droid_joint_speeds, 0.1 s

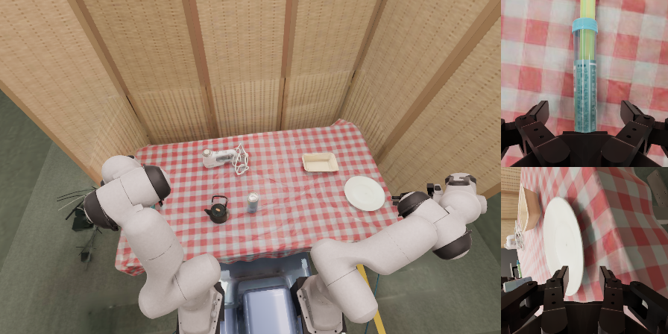R joints -66 57 2 -75 38 89 -100, 395 -705 47, 35 76 -55, -23 -50 -83, 37. L joints 27 27 4 -126 3 141 151, 423 521 25, -20 -5 -98, -22 98 0, 84. Camera -144 36 1212, 55 -2 -83, -4 -100 -1

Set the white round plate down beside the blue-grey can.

[0.01, 0.01, -0.01, 0.00, 0.00, 0.07, 0.01, 0.56, 0.00, -0.10, 0.01, -0.05, 0.01, -0.05, 0.01, 0.00]
